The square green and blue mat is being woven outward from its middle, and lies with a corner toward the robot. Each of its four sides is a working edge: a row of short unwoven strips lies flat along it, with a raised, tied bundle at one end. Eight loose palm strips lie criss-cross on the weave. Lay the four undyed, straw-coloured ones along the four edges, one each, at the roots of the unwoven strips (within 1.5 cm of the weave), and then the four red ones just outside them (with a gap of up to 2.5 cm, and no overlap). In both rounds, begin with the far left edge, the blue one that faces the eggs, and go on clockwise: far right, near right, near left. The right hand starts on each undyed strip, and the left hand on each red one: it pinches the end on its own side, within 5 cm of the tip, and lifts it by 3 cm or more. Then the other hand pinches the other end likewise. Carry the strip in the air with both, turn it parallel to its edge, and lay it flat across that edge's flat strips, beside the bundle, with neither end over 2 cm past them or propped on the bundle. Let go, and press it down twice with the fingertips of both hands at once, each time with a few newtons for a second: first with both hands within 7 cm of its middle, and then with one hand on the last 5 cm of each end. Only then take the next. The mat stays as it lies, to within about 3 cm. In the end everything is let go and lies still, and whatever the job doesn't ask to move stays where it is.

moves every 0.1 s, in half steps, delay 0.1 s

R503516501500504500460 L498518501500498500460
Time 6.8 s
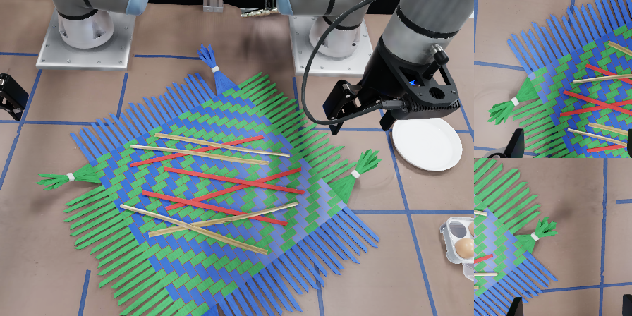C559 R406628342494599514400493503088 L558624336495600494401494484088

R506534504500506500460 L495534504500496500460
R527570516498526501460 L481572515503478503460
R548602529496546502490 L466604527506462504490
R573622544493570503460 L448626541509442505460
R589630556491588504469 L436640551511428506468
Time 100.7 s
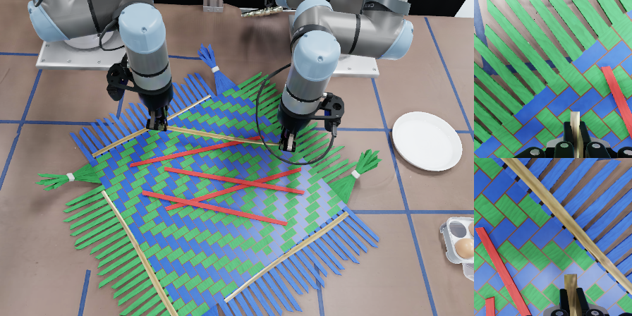C559 R465688380500600501514499599011 L540689369499600500489500401008

L500494500
hold
hold
R508500507500504500490 L507498497500504500493
R516500517500508500490 L515500493500508500493
R540500539500520500490 L529500487500520500493
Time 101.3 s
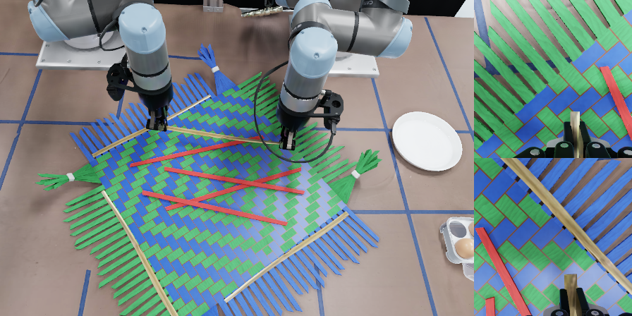C559 R465688380500600501514499599011 L540687369500600500489500401008

R560500558500530500490 L544500480500530500493
R591500584500544500490 L558500473500544500493
R615498601500554500490 L571500468500554500493
R636498614499562498490 L575500466501562502493
R650498621499566498490 L576502465501566502493
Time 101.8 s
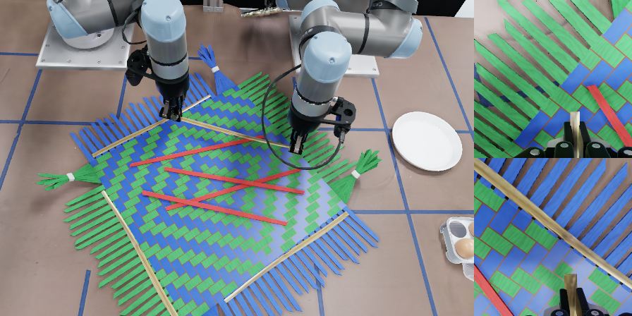C559 R476688389500600501531499595011 L547687366501600500472500404008

R661500620499568498490 L571504468501568502493
R667502619499568498490 L568506471501568502493
R671510615500568500490 L562516476501568502493
R672518611500566500490 L556524479501568502493
R655532594500560500490 L545540484501560502493
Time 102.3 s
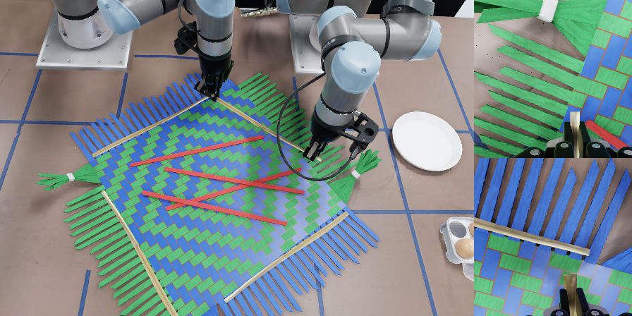C559 R499689407500600501562500578011 L558687361500600500440500420008

R638544580500552500490 L537552490503552501493
R603548556499538498490 L526556495502538499493
R571548540499526498490 L517558499502526499493
R544536524499514498490 L510544502500514500493
R526524513500508500490 L505530502500508500493
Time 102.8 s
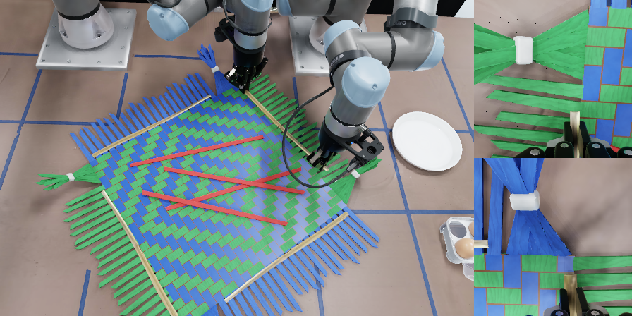C559 R517695418500600500579500561011 L564694358500600500422500437008

R514512507 L502518504
R508506503 L501512502
R505502502 L499508503
L499506503
L499504503
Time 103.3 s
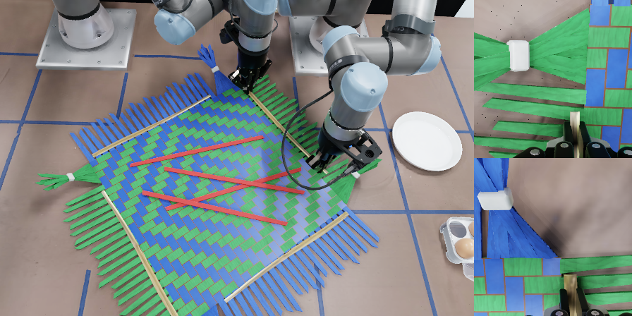C559 R520697419500600500581500559011 L564697358501600500421500439008

L499502503
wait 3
R503498501 L496502502
R503498501500500500514 L496502502501500502514
R503498501500500500507 L496502502501500502507
R502500499499500498507 L498502501501500502507
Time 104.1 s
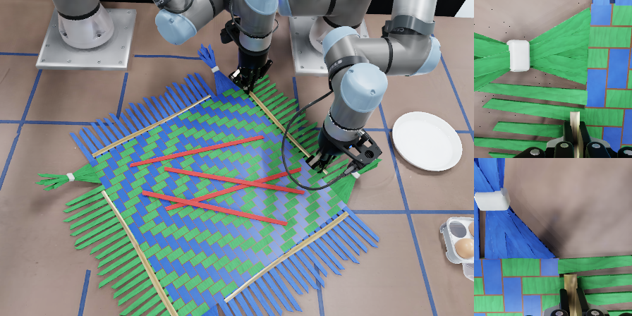C559 R520698419500600501581500559011 L564697358501600500421500439008

R502498499499500498507 L498502501501500502507
R502494499 L499496498
R502488499499500498500 L500488496497500499500
R504480498497500497500 L500478491496500500500
R506472495496500495500 L500470487491500500500
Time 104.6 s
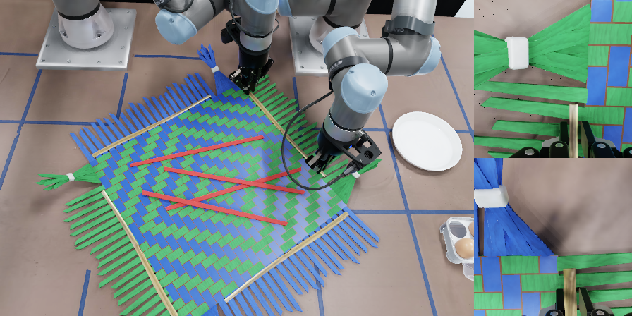C559 R521697419501600500581500559018 L564697359500600500421500439014

R514472483496500495482 L490470502496500500486
R522476470496500495482 L479474521498502501486
R540484442493502494482 L455484556504504505486
R552492417491502495490 L434492587510506507490
R561504404491504495500 L423502606512506508500
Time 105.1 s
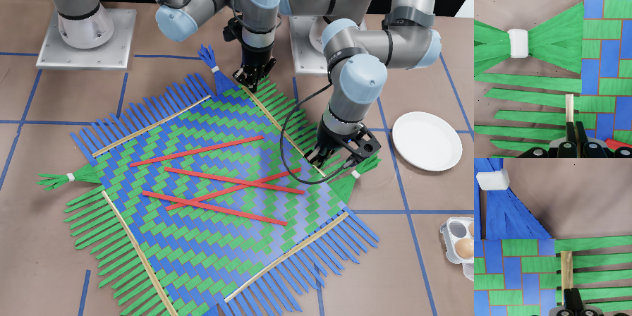C559 R523693416503600497581499558002 L561694361499600499420499440002

R564512396491504495500 L417510613515506509500
R555518413494504496500 L431518595512506508500
R543524430495502498500 L446522575509504505500
R528520454 L465518549506502504500
R516514473 L480512529
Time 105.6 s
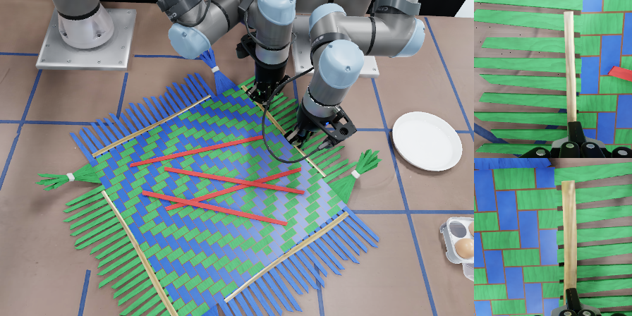C559 R532695402505600493582499557000 L551695375496600505419500442001

R509508485 L489506514
R503504492 L494502505
R500500496
hold
hold
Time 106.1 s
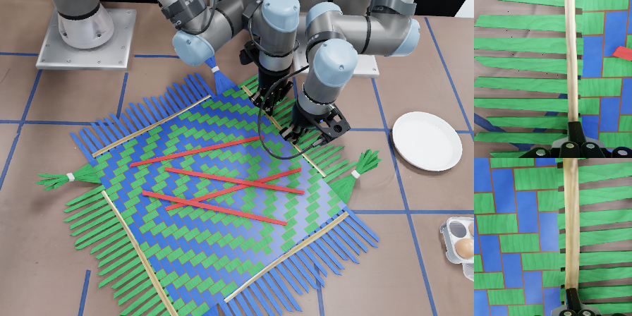C559 R534697400505600493582500557000 L549697378495600507418500442001

hold
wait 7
R501506502 L503502501
R500508504 L503506503502500499500
R502508504 L502506504
R502508504 L502506504
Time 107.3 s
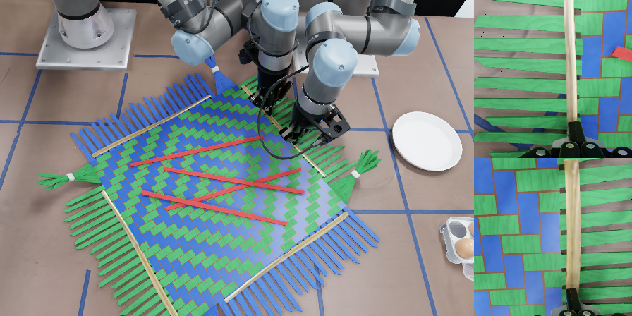C559 R533697400505600493582500557000 L549697378495600507418500442001

R501506502 L502504504
R501504502
hold
hold
hold
hold
hold
hold
hold
hold
hold
hold
hold
hold
R500502500
L498502501
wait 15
R499496498 L499496498
R501492497 L500490496498502501500
R503484497499500498500 L498484492496502500500
R505478496 L499478489494502501500
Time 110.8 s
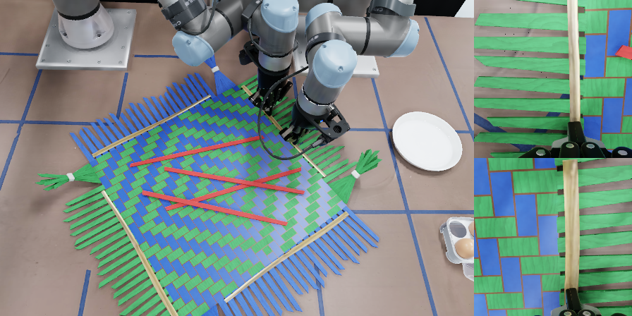C559 R533697400505600493582500557000 L549697379495600507418500442001

R506472493498500495500 L500472485491500500500
R507470492496500495500 L499470483491500500500
R495474509498500496500 L510474473491500500500
R483480525502500499500 L521480464493500499500
R459490559506500504500 L543490441494500496500
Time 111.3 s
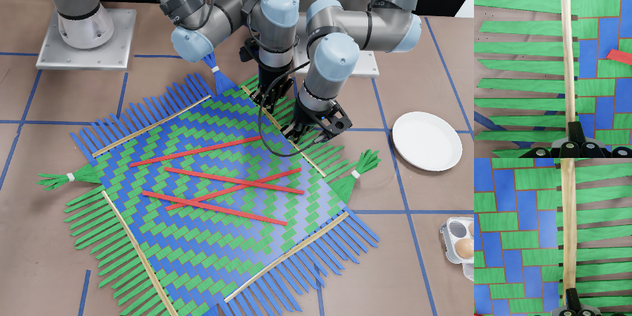C559 R534694400507599492582499557000 L549694377495600504418498443001

R440498589510500507500 L564498418493500494500
R429508605513500509500 L574508407494500492500
R424516612513500509500 L579514402494500492500
R437520593510500508500 L565520417495500494500
R450524573510500507500 L551524435496500495500
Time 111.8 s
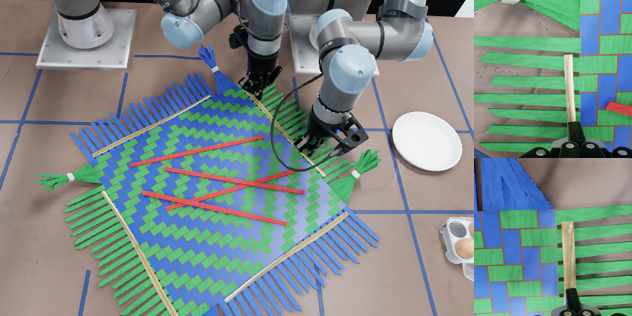C559 R525694412503600496582499557000 L558694366498600501418499443001

R469518547506500504500 L535518456
R482512528 L521512473
R491506515 L512506483
R496502506 L507502490
L503500492
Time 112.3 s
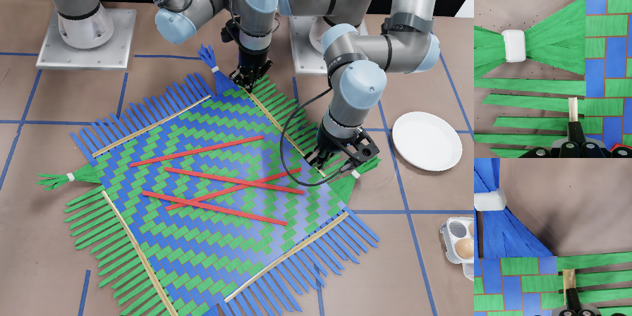C559 R520697419501600500582500557000 L563697360500600500418500443001

L502498495
L500498496
L500498496
hold
hold
